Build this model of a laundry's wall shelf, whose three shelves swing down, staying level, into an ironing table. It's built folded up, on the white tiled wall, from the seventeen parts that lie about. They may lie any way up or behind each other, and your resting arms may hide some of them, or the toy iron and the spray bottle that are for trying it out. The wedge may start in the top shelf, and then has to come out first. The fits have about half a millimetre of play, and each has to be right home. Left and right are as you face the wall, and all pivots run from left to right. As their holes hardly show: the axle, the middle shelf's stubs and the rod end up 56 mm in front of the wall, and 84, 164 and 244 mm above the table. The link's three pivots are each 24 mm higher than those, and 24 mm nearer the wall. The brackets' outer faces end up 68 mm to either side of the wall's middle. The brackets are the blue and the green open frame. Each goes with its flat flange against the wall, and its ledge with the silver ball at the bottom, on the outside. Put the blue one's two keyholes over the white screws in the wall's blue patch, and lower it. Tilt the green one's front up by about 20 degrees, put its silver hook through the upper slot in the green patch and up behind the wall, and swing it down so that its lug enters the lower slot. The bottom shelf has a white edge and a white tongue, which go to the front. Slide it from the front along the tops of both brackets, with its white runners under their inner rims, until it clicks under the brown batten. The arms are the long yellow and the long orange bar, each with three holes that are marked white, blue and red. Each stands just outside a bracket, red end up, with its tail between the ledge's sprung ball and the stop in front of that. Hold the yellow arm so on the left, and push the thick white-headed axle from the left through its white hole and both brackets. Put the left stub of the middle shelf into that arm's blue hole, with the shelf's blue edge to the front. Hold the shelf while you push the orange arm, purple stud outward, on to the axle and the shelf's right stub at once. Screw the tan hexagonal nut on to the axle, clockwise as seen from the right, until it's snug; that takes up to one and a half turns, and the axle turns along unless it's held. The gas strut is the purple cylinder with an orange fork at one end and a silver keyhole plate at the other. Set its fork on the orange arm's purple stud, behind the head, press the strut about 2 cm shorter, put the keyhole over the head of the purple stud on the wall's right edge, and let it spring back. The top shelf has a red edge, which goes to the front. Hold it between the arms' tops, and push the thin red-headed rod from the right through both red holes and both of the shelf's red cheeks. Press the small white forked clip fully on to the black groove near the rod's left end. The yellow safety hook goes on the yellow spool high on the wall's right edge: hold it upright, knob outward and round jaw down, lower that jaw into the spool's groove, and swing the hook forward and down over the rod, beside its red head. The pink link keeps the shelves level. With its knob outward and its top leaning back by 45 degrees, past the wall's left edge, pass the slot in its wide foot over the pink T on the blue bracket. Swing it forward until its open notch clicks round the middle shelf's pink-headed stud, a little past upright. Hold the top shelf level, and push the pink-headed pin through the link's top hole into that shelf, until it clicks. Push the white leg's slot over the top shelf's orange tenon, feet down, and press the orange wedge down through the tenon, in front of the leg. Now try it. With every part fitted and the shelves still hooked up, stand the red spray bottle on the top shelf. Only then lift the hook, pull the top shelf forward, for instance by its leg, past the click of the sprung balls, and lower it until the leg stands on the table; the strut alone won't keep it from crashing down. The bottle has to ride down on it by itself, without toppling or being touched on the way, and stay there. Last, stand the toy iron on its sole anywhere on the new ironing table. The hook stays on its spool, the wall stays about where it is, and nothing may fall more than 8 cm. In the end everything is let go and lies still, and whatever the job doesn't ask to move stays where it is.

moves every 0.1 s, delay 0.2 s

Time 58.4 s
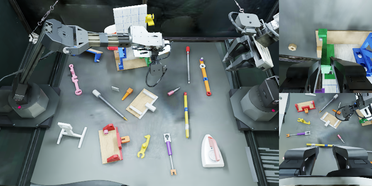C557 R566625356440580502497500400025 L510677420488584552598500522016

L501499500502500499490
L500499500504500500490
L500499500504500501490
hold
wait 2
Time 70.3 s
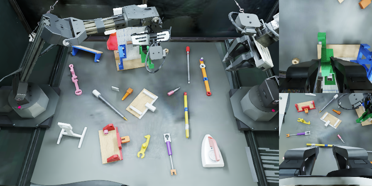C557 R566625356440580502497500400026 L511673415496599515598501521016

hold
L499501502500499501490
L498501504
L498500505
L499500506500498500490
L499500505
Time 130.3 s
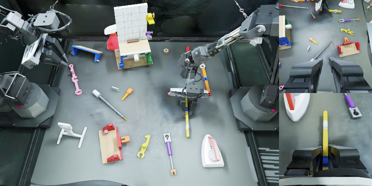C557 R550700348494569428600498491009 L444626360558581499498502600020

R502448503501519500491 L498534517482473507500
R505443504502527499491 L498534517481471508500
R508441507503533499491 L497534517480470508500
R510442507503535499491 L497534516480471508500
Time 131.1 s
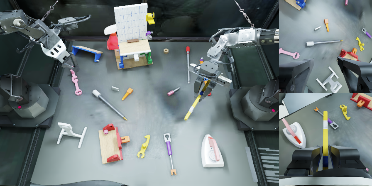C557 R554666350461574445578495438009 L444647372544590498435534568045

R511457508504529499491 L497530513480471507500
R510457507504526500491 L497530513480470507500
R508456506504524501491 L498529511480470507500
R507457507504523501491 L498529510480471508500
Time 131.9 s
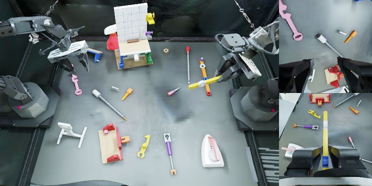C557 R564640354442580485519495402009 L443667382533593482406531487045

R503466506503513502491 L502531504481471507500
R502470505502511502491 L503531501481471507500
R499479505502507502491 L505530497482474506500
R497485503502503502491 L505529494484476506500
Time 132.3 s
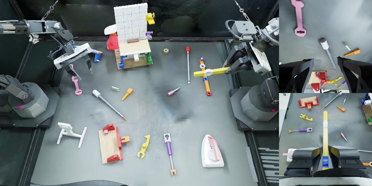C557 R567630355442581498500498400009 L445678385532591473416514448045

R496490503 L505524491490485504500
R495492502 L505519490495493501500
R495492501 L503511491498498500500
R495492501 L501505492
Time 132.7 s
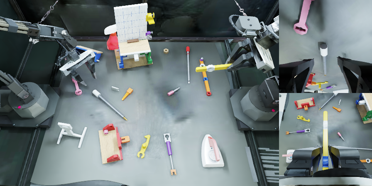C557 R568627356442581502497500400009 L447687385534588468431500427045

R496494501 L499501494
R497496500 L498500494
R498498500 L498500494
L498500494
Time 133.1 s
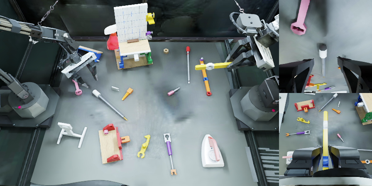C557 R567625356441580502496500400009 L448689384535588468432500426045

L499499495
L500499497
L500499498
hold
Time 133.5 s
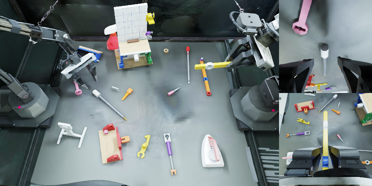C557 R566625356440580502496500400010 L448689383534588467432499427045

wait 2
L502508497
L505514495
L505515495
L504514495
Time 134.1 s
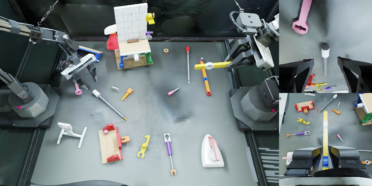C557 R566625356440580502496500400010 L448690382535588467432499427045

L503514496
L503512496
L503510497
L503509497
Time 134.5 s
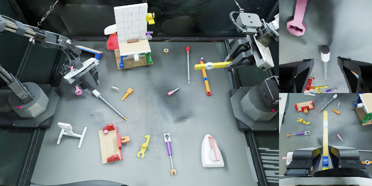C557 R566625356440580502496500400010 L450695381535588467432500427045

L502510497
L502510497
L502508497
L501505499
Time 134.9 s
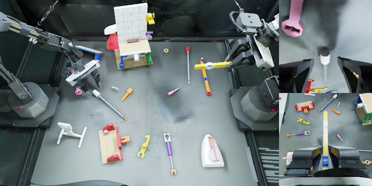C557 R566625356440580502496500400010 L451697380535588467432500427045

L499504499
L499502499
L499503499
L499502500
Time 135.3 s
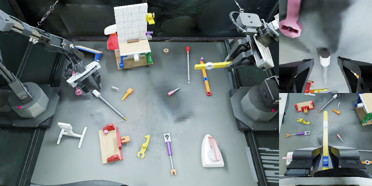C557 R566625356440580502496500400010 L452699379535588467432500427045

hold
L499501500499500500460
L500501500499500500460
L500500500500500500469
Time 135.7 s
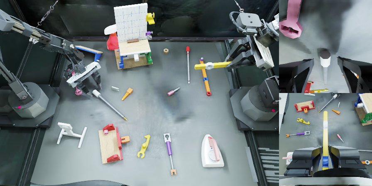C557 R566625356440580502496500400010 L451699379535588467432499427038

L500499501500500500482
L500500501500500500482
L500500501500499500481
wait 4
L500500500500500500514
L500500500500500500509
L500500500500500500506
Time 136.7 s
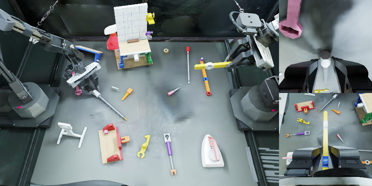C557 R566625356440580502496500400010 L451699379535588466432499427020

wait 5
L500501500
L501503499
L501504499
L501504498
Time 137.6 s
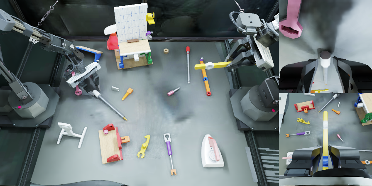C557 R566625356440580502496500400010 L451699379535588466432499427028

L501502498
L500501498
L500501497
L500501497
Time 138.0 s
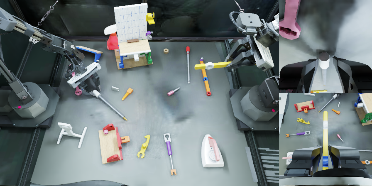C557 R566625356440580502496500400010 L452700379535588467433499426028

L500501497
L500500498
hold
L500500499500501500472
L500500499500500500472
L500500500500500500481
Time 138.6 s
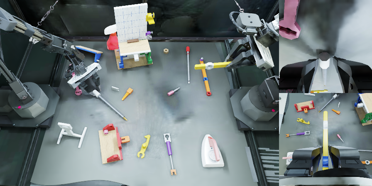C557 R566625356440580502496500400010 L452700379535588466432499427023

L500500500500500500481
L500500500500500500481
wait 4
R492503504503496498491 L500490500
R483507507506493495491 L500481500
R471510513510490492491 L497468501498496500490
R464512516512487491491 L495458505496493500490
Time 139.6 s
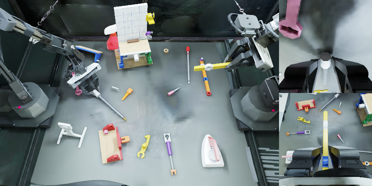C557 R565626356442581502500502400010 L451699378534588466432498427019

R452516520516483488491 L478457515492483501490
R444519523518480486491 L460460523488475502490
R439521525520478485492 L445469529485469503490
R437521527521478484492 L438478529483467503490
